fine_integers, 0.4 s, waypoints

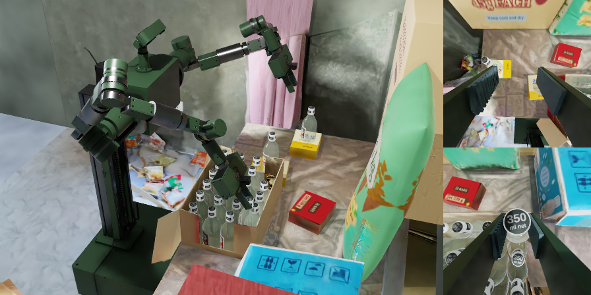R 523 -328 231, 56 1 -83, 2 -100 1, 27. L 517 254 367, 47 2 -88, 3 -100 0, 52. Camera 872 -1534 1303, -28 77 -56, 94 34 0
52257,-32774,23086,-30041,-356,-9131,2743,51661,25414,36680,-30345,-488,-7641,5200

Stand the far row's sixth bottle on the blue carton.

52474,-32831,34056,-30005,-271,-9264,0,51510,25241,36492,-30321,-407,-7686,5210
